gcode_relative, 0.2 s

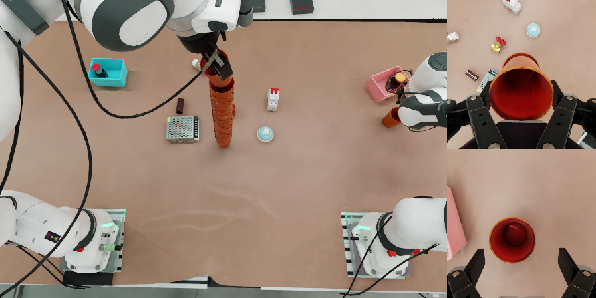R 435 -654 111, 3 -30 -95, -99 -13 1, 88. L 345 57 536, 12 -21 -97, -82 -57 2, 68. Camera -39 29 1061, 32 2 -95, 1 -100 -1

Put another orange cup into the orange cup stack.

T1 G91 G1 X0.1 Y-0.8 Z-5.4 A0.0 B0.0 C0.0 S88.3
T2 G91 G1 X-0.1 Y0.1 Z-0.8 A0.2 B0.0 C0.0 S28.3
